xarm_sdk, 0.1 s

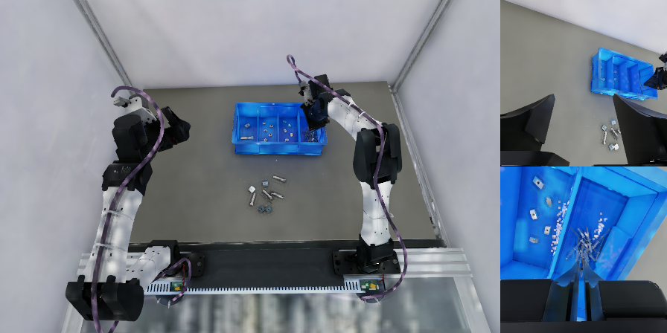R 484 -181 72, 41 13 -90, 31 -95 1, 4. L 332 267 300, 92 -14 -37, 2 -92 39, 84. Camera -149 21 952, 47 3 -88, -1 -100 -4
right.set_servo_cartesian([484.0, -180.6, 71.5, 179.6, -25.7, 18.0])
right.set_gripper_position(45)
left.set_servo_cartesian([332.4, 266.9, 300.4, 133.2, -57.2, 43.0])
left.set_gripper_position(849)

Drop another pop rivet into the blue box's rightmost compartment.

right.set_servo_cartesian([485.5, -182.1, 74.1, 179.7, -26.3, 17.7])
right.set_gripper_position(0)
left.set_servo_cartesian([332.4, 267.1, 300.4, 133.2, -57.3, 43.1])
left.set_gripper_position(850)
